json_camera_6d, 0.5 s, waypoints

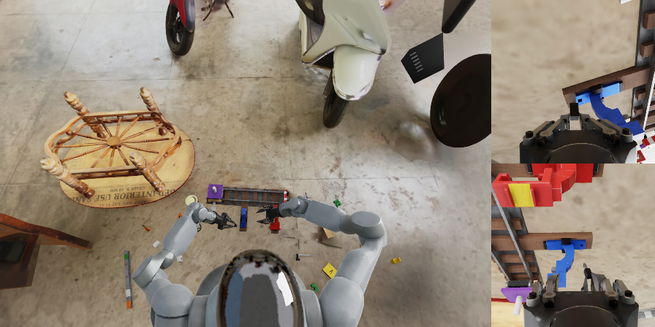R 66 298 1404, -66 31 68, -6 88 -47, 50. L -63 355 1450, 61 39 69, 27 -92 28, 14. Camera 1541, -1 -47 -88
{"right": {"position": [0.066, 0.298, 1.404], "rotation": [0.748, 0.353, 0.562, -0.064, 0.881, -0.469], "gripper": 0.050}, "left": {"position": [-0.063, 0.355, 1.450], "rotation": [-0.742, -0.018, 0.670, 0.272, -0.921, 0.277], "gripper": 0.014}}

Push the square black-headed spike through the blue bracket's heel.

{"right": {"position": [0.065, 0.298, 1.404], "rotation": [0.744, 0.354, 0.566, -0.056, 0.878, -0.475], "gripper": 0.050}, "left": {"position": [-0.026, 0.342, 1.454], "rotation": [-0.707, 0.271, 0.653, 0.078, -0.888, 0.453], "gripper": 0.000}}
